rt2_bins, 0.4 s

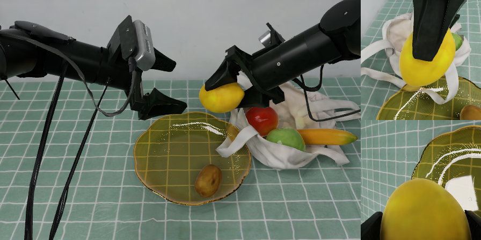R 422 -57 182, 21 70 -68, 2 -70 -72, 61. L 408 35 215, 18 -86 -47, -98 -16 -7, 100. Camera 1 20 546, 70 1 -72, -1 -100 -2

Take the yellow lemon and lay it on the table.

0 128 128 128 128 128 128 114 132 107 117 128 128 128 0
